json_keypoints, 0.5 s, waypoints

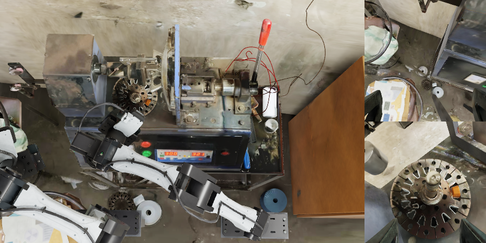R 323 169 129, 84 -21 -50, -45 -79 -41, 57. L 169 419 282, 53 18 -83, 34 -94 2, 84. Camera 6 -4 1342, 24 0 -97, 2 -100 0
{"right": {"points": [222.1, 194.4, 189.2, 340.0, 199.1, 145.1, 305.4, 138.2, 113.2]}, "left": {"points": [105.5, 397.7, 381.9, 186.7, 370.3, 283.2, 151.6, 467.7, 281.6]}}

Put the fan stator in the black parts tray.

{"right": {"points": [225.1, 187.9, 195.5, 343.6, 193.4, 153.4, 310.5, 132.8, 121.3]}, "left": {"points": [105.6, 397.8, 382.0, 186.9, 370.0, 283.3, 151.6, 468.1, 281.7]}}
